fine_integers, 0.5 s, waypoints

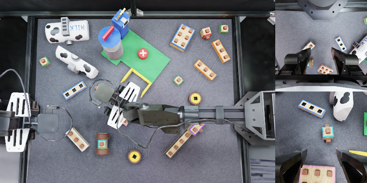R 63 86 99, 26 53 -81, 88 -47 -3, 53. L -7 305 192, 0 -1 -100, 100 -1 0, 53. Camera 2 -9 844, 12 0 -99, 0 -100 0
6319,8616,9895,-23231,-13844,-7311,5273,-715,30495,19165,22207,22072,-92,5324

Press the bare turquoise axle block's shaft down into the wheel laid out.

10812,13422,6519,-21578,-14072,-8796,5400,-715,30496,19165,22210,22071,-88,5400
